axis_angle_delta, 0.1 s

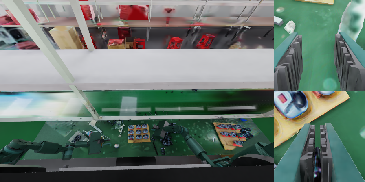R 355 -173 69, 27 43 -86, 85 -53 0, 5. L 254 236 72, 17 -82 -55, -98 -21 1, 25. Base. Camera 60 0 1007, 64 -2 -76, -2 -100 1

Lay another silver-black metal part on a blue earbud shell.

right position: -1.1 2.6 -0.9; rotation: -0.11 0.20 0.97 3.9; gripper: 0.1
left position: 0.0 0.0 0.0; rotation: 0.23 0.71 0.66 0.1; gripper: 2.5
base: 0.0 0.0 0.0
